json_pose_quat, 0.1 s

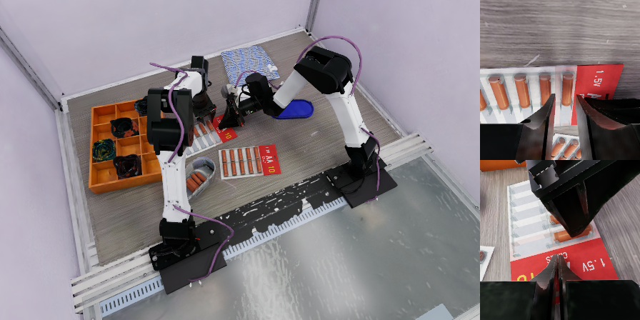R 363 39 21, 13 96 -25, 98 -17 -13, 0. L 398 83 38, 30 -8 -95, 8 -99 11, 23. Camera -265 248 873, 47 -21 -86, -42 -91 0
{"right": {"position": [0.363, 0.039, 0.021], "rotation": [0.431, -0.629, -0.481, -0.433], "gripper": 0.000}, "left": {"position": [0.398, 0.083, 0.038], "rotation": [0.046, 0.987, 0.048, 0.147], "gripper": 0.023}}

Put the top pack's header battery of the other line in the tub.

{"right": {"position": [0.351, 0.030, -0.005], "rotation": [0.430, -0.661, -0.470, -0.396]}, "left": {"position": [0.396, 0.079, 0.040], "rotation": [0.057, 0.988, 0.037, 0.137], "gripper": 0.022}}
